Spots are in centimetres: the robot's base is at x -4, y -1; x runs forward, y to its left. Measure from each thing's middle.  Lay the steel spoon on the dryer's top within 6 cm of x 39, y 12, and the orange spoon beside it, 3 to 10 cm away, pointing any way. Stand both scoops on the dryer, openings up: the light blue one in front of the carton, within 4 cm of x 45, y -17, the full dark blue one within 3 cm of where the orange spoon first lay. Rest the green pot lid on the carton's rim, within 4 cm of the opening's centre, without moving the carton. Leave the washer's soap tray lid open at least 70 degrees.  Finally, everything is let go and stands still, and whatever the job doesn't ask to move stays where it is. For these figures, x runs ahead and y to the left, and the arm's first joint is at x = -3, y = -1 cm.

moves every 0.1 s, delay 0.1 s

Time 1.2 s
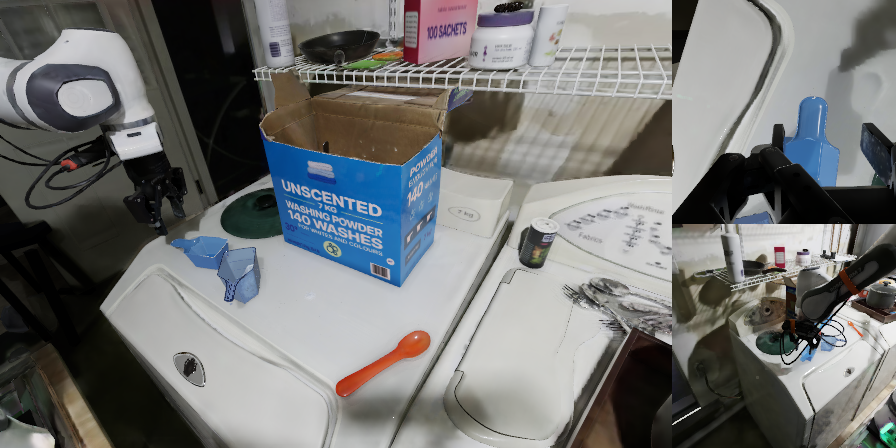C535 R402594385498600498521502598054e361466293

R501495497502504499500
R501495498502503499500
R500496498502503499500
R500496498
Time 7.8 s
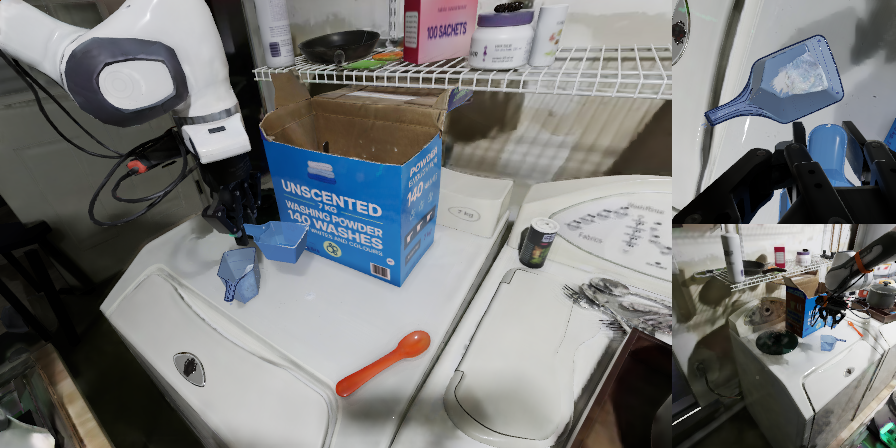C535 R452587360501600502529498596027e368467292

R531564499498497501490
R520551505499497501490
R515539506
R513523505
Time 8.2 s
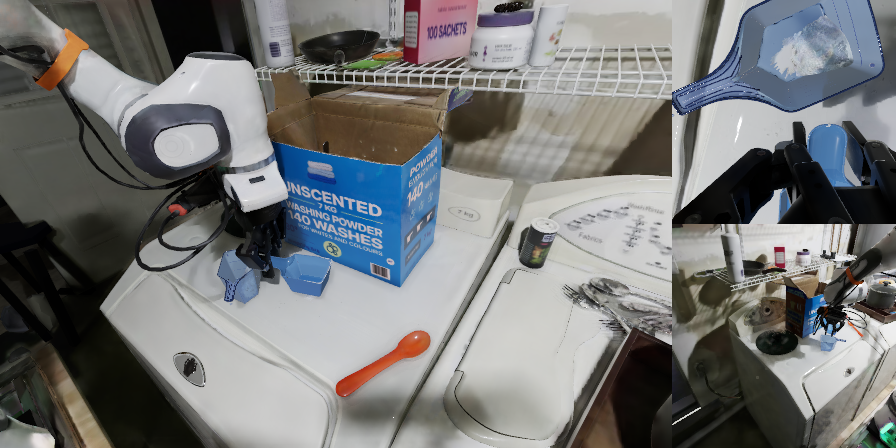C535 R458603358499600501528499596027e380468300

R513513504
R512507503
R512505503
R511505502
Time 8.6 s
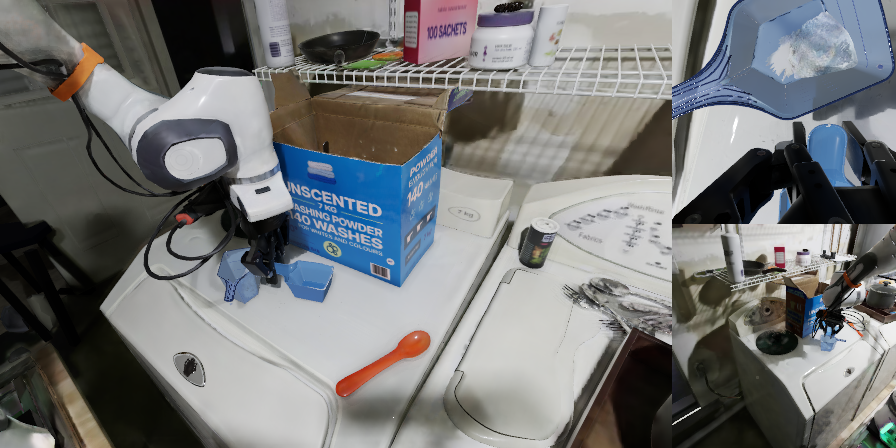C535 R459606358499600501528499596027e383469302

R510506502
R509506502
R507506501
R504504501
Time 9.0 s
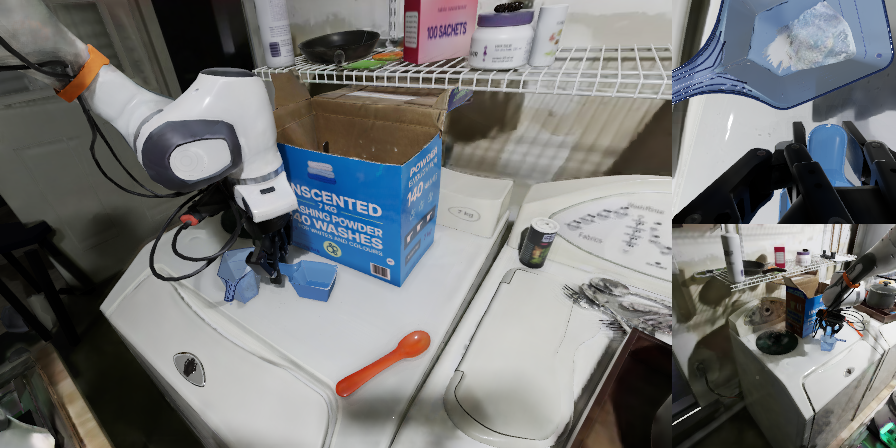C535 R461607359499600501527499596027e384470302

R501502501
hold
R498499501
R498499500
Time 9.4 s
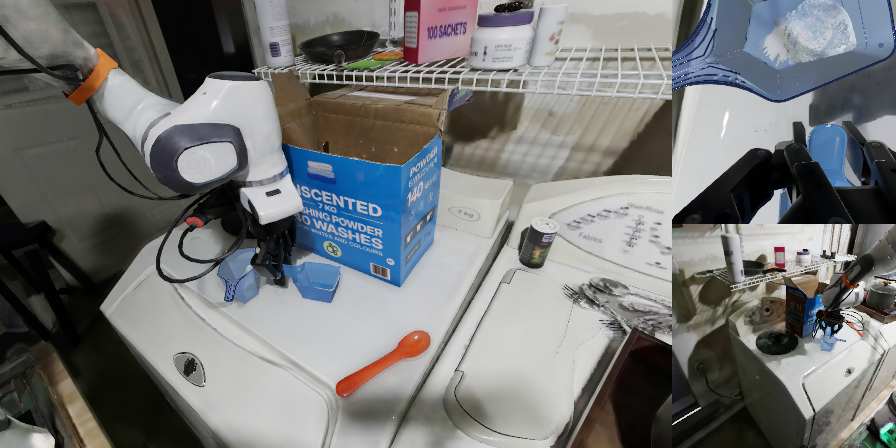C535 R462608359499600501526499596027e386470303

R498499500
R499499499
R499499499
R499499499
R499499499
R499499500
R498499500
R498499500
R499499499
R499499499
R499499499
R499499499
R499499499500501500520
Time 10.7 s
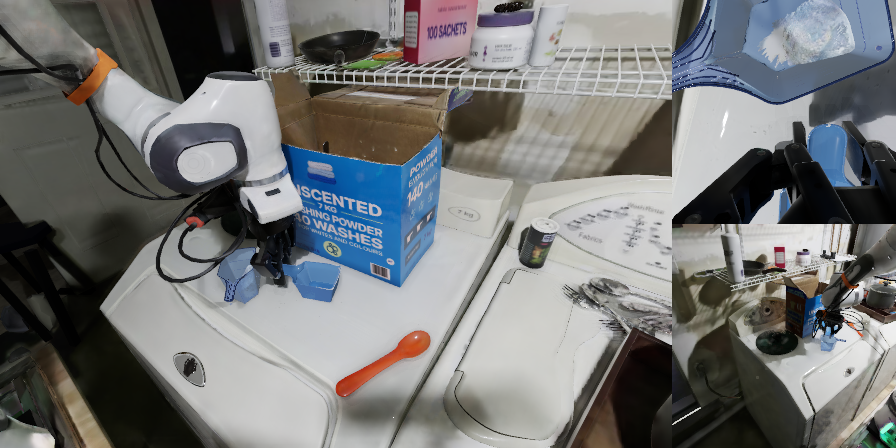C535 R462608359499600501526499597027e386470304

R499499499500501500520
R499499499500501500520
R499499499500501500514
R499499499500500500505
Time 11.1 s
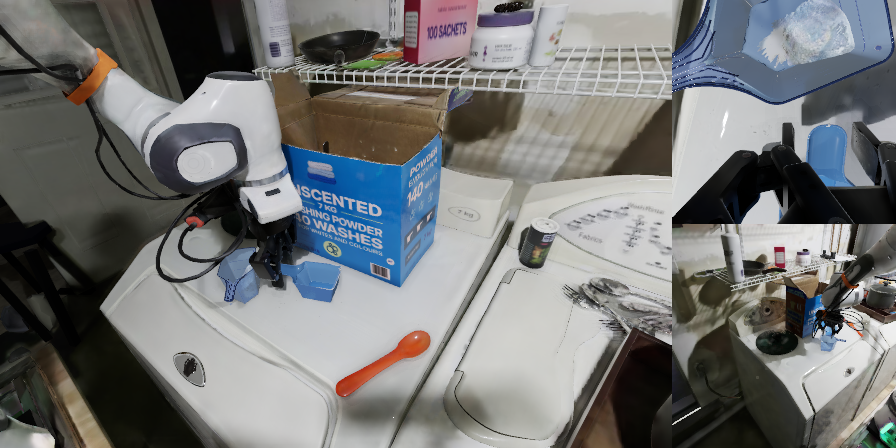C535 R462608359499600501526499596044e386470304

hold
hold
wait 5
R501483499
R501467498
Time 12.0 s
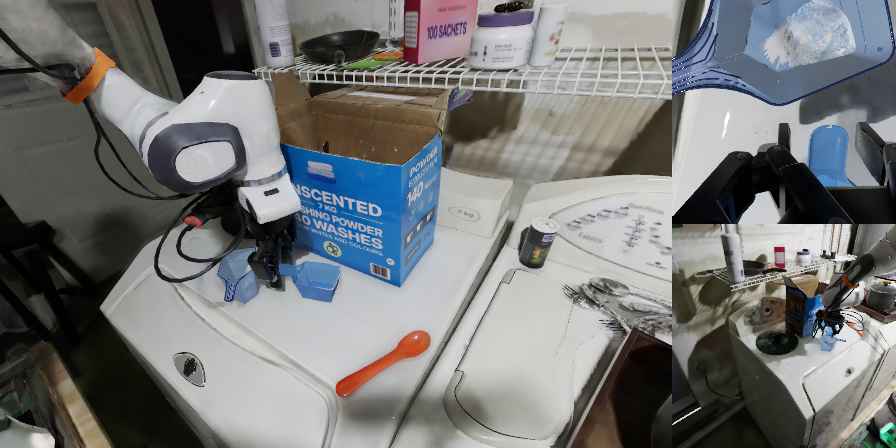C535 R461608359500600501527499596047e385470303

R518457482499491500500
R534453465499482500500
R552465448499473501500
R563480437499468501500
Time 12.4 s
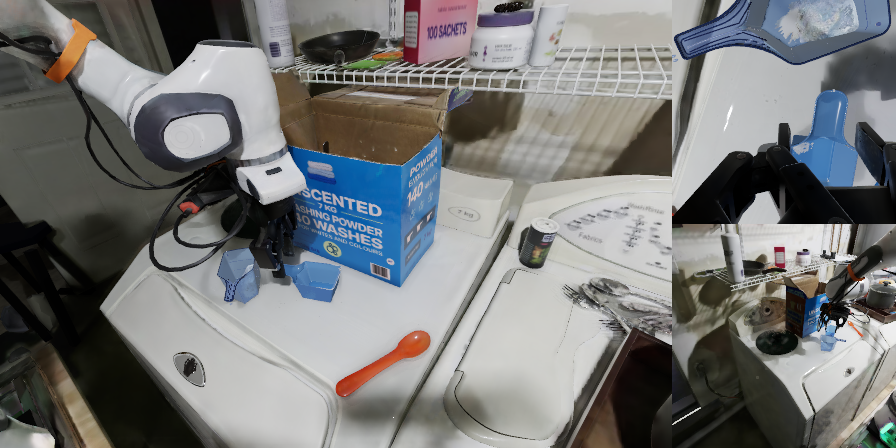C535 R466597354501600502518498598047e381469299

R568494434499465502500
R570502436498464502500
R571506440498463503500
R572508444498463503500
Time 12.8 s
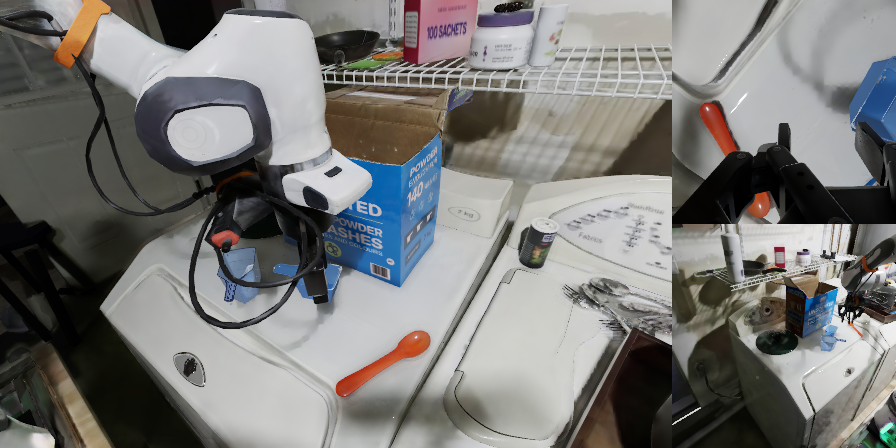C535 R484592332502600501485499599047e384469296

R563509456499469504500
R554509466500474504500
R537509484500483504500
R524507497501490503500
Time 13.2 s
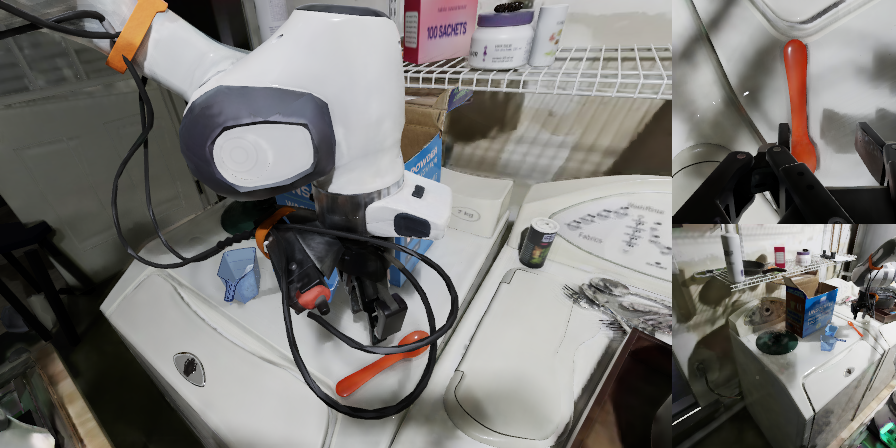C535 R500592316502600500457501590047e393472296

R514506505501494503500
R509505507501496503500
R507504507501497503500
R507504507501498503500
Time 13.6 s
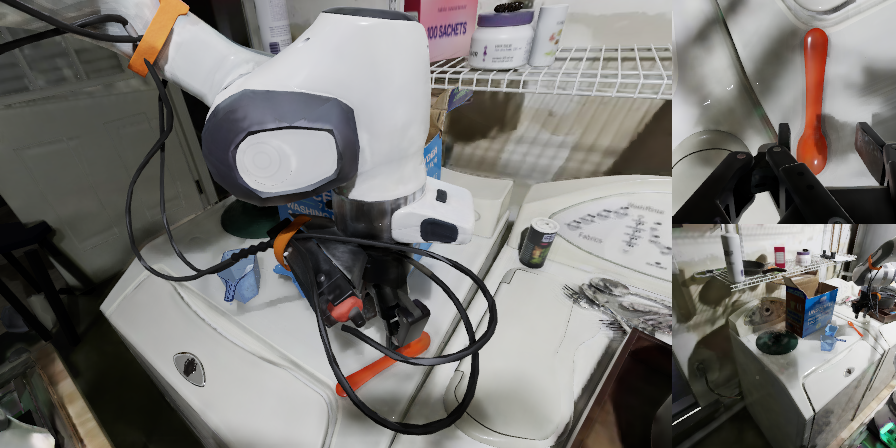C535 R503593315501600499452501588047e397473297

R506505506
R505505504
R503503502
hold
